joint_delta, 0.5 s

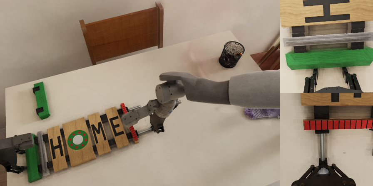R joints 85 38 -114 -88 34 37 45, 415 -139 10, 0 17 -99, 100 3 0, 0. L joints -78 60 102 -72 -20 8 -63, 456 353 18, 4 -25 -97, -100 -3 -3, 55. Camera 121 20 811, 50 -18 -85, -33 -94 0

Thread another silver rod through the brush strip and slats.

R496487506503506510494500 L500500500500500500500501
